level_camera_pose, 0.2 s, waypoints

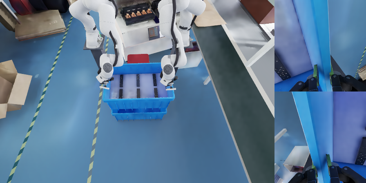R 294 1010 676, 27 91 32, -96 29 -1, 24. L -326 1008 693, -28 91 31, -96 -29 -2, 24. Camera 1660, -2 87 49, 100 2 0
R573753419527591532404529499024 L419752423472591531404471498024

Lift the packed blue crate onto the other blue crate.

R574760417528591530405530498000 L419760422471591529404471498000
